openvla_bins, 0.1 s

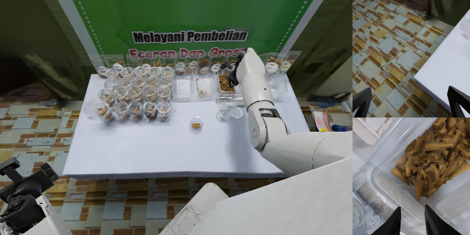R 330 -196 1027, -4 44 90, 69 -64 35, 27. L -487 196 586, -58 -17 80, 75 -50 44, 89. Base. Head -43 60. Camera 912, -1 -49 -87

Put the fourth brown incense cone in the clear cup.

126 129 131 127 127 127 79 128 128 128 128 128 128 252 128 128 128 128 128
